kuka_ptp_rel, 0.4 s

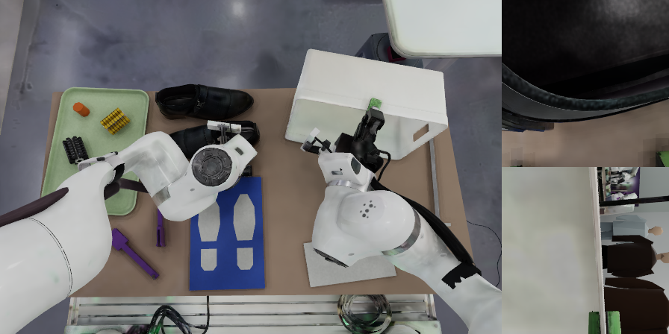R joints -10 -8 38 -142 -113 124 54, 583 -271 236, 92 -38 -13, 13 -3 99, 7. L joints -11 19 -25 -124 29 148 -57, 491 64 4, 18 0 -98, 0 -100 0, 82. Camera 305 3 847, 23 -1 -97, -2 -100 0

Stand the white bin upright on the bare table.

R: PTP_REL {A1 -0.17, A2 -3.94, A3 -2.58, A4 1.10, A5 4.69, A6 9.07, A7 -7.31}
R: GRIP(0.0)
L: PTP_REL {A1 -0.46, A2 -2.02, A3 -0.37, A4 -2.94, A5 -0.22, A6 0.99, A7 -1.24}
